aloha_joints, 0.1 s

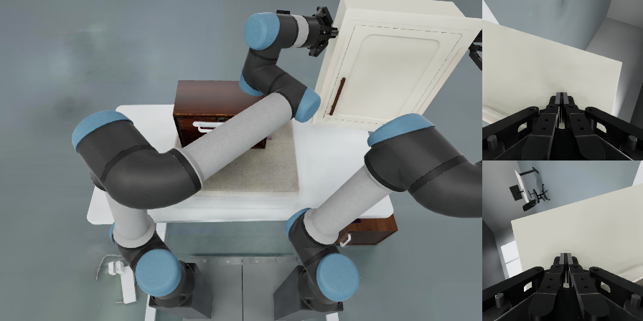R joints -245 -69 47 -32 -26 -17, 553 -577 566, 70 62 -36, -50 7 -87, 1. L joints -227 -77 81 -163 -97 -109, 591 -222 559, 55 -75 -36, 50 -6 87, 1. Camera -146 23 1050, 53 1 -85, 2 -100 1
[-3.954, -1.348, 1.419, -2.837, -1.692, -1.902, 0.01, -4.271, -1.206, 0.822, -0.564, -0.451, -0.289, 0.02]

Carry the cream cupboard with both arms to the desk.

[-3.983, -1.324, 1.462, -2.912, -1.680, -1.910, 0.00, -4.279, -1.208, 0.897, -0.618, -0.459, -0.311, 0.01]
